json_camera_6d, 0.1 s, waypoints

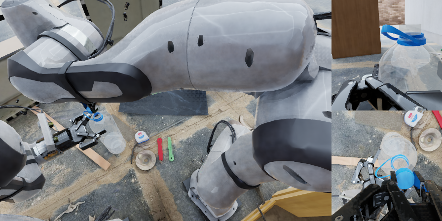R -254 -11 591, 0 54 84, 88 40 -26, 30. L -253 44 683, 85 -46 27, 53 71 -46, 83. Camera 858, 0 -55 -84
{"right": {"position": [-0.254, -0.011, 0.591], "rotation": [0.481, -0.738, 0.472, 0.876, 0.403, -0.264], "gripper": 0.030}, "left": {"position": [-0.253, 0.044, 0.683], "rotation": [-0.019, -0.532, -0.846, 0.530, 0.713, -0.460], "gripper": 0.083}}

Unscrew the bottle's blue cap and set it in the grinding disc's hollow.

{"right": {"position": [-0.252, -0.010, 0.591], "rotation": [0.478, -0.740, 0.474, 0.878, 0.401, -0.260], "gripper": 0.000}, "left": {"position": [-0.252, 0.045, 0.683], "rotation": [-0.016, -0.534, -0.845, 0.529, 0.713, -0.460], "gripper": 0.043}}
